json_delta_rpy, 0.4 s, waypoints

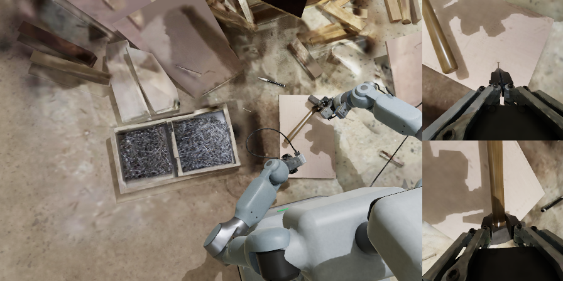R 443 -266 62, 16 31 -94, 79 53 31, 24. L 226 -98 63, 10 -54 -84, -99 -17 0, 2. Camera 200 331 1525, 15 -4 -99, -26 -97 0

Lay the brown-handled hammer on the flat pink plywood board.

{"right": {"position": {"x": -3.6, "y": -4.4, "z": -21.5}, "rotation": {"roll": 0.1, "pitch": 0.0, "yaw": -0.1}, "grip": 0.00}, "left": {"position": {"x": -10.6, "y": -8.6, "z": -32.1}, "rotation": {"roll": 0.2, "pitch": 0.5, "yaw": -0.2}, "grip": 0.01}}
